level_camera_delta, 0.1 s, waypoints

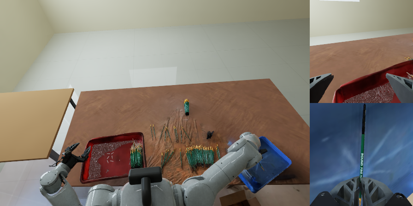R 691 1124 400, 53 83 -17, 85 -50 16, 4. L -487 934 441, 28 28 92, 96 1 -30, 79. Camera 1152, -2 76 65, 100 3 0

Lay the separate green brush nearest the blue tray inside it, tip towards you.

R500502500500499500496
